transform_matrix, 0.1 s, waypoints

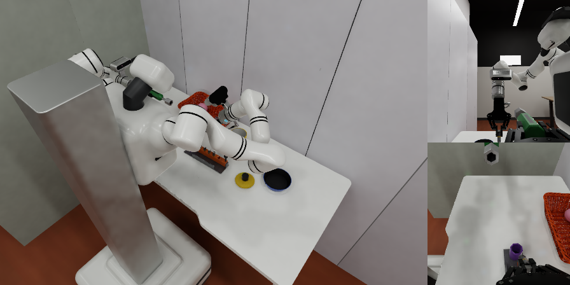R 269 -50 222, -1 67 -74, 100 2 1, 11. L 217 195 324, 1 -99 11, -100 -1 -1, 28. Camera -392 -618 1027, 55 43 -72, 62 -79 0
right matrix: -0.024 1.000 -0.008 0.269 0.740 0.023 0.673 -0.050 0.673 0.010 -0.740 0.222; gripper: 0.011
left matrix: -0.007 -1.000 0.008 0.217 0.107 -0.008 -0.994 0.195 0.994 -0.006 0.107 0.324; gripper: 0.028

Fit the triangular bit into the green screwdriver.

right matrix: -0.009 1.000 -0.020 0.253 0.567 0.021 0.823 -0.033 0.823 -0.004 -0.567 0.249; gripper: 0.000
left matrix: -0.008 -1.000 0.009 0.218 0.108 -0.009 -0.994 0.195 0.994 -0.007 0.108 0.324; gripper: 0.001
